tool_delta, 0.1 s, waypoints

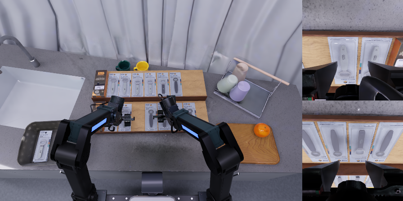R 85 909 398, -2 88 47, -100 -1 -3, 58. L -176 930 368, -1 97 24, -100 0 -3, 57. Camera 1035, -1 88 47, 100 1 0

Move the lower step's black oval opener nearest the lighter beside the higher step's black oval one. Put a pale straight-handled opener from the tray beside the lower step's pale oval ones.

R501559521503506503499 L513561494501499502499
